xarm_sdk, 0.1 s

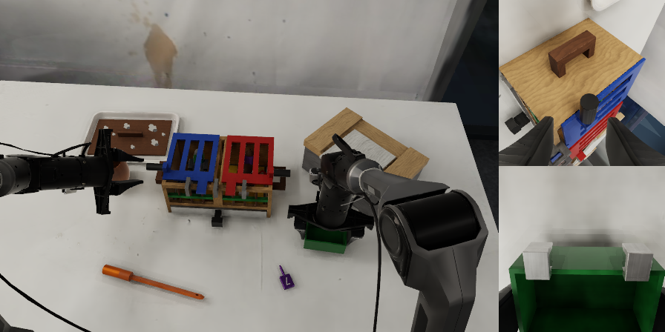R 316 -190 41, -1 0 -100, -9 -100 0, 84. L 379 209 136, 54 -61 -58, 74 1 68, 38. Camera -152 -69 821, 63 5 -77, 8 -100 0
right.set_servo_cartesian([315.7, -190.0, 40.6, 179.7, 0.6, -4.9])
right.set_gripper_position(714)
left.set_servo_cartesian([379.2, 208.8, 136.5, 130.4, 27.1, 62.8])
left.set_gripper_position(323)

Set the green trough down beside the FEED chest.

right.set_servo_cartesian([328.2, -189.0, 45.6, 179.9, -0.4, -10.8])
right.set_gripper_position(374)
left.set_servo_cartesian([379.4, 208.8, 136.6, 130.6, 27.1, 62.9])
left.set_gripper_position(325)
